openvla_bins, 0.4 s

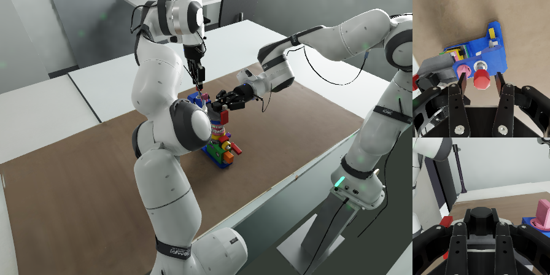R 40 -118 965, -80 43 -42, -60 -46 66, 29. L -34 -212 1010, 8 78 62, -36 -56 75, 50. Camera 868, 0 -71 -70

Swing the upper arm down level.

128 128 128 128 128 128 1 128 128 128 128 128 128 146
